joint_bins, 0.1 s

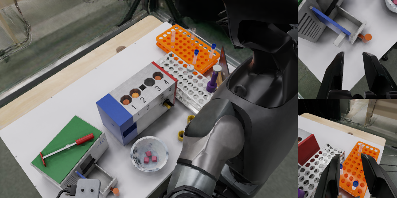R joints 17 -57 -29 -20 53 19 40, 259 -250 243, 79 49 -38, 52 -86 -2, 29. L joints 36 73 9 26 -40 -24 -56, 112 354 96, 41 -41 -82, -70 -71 0, 27. Camera -75 345 773, 41 -36 -84, -66 -75 0

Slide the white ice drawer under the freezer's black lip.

128 128 128 128 128 128 128 93 139 120 130 111 125 133 145 86
